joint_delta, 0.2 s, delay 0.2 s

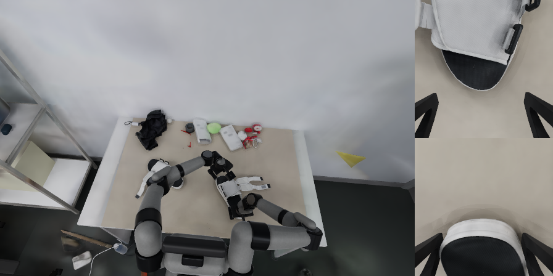R joints -43 70 -74 -120 -78 -43 -47, 277 -211 17, 6 -7 -100, -24 97 -8, 80. L joints -56 5 -64 -68 -22 1 -78, 472 -88 96, -13 -12 -98, -66 75 0, 89. Camera -98 -26 1292, 57 3 -82, 9 -100 3

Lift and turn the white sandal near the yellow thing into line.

R499499501499502500502469 L520484506531478485512500
